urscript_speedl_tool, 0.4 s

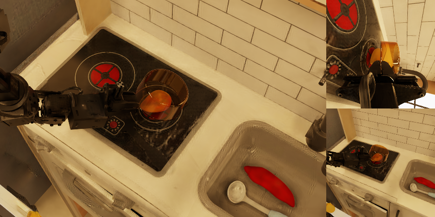R -54 575 359, 88 38 29, 36 -93 10, 2. Camera 689, 0 86 52, 100 0 0

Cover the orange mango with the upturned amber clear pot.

speedl(in_tool([0.002, -0.007, 0.001, 0.00, -0.01, 0.00]), a=5)
rq_move(155)
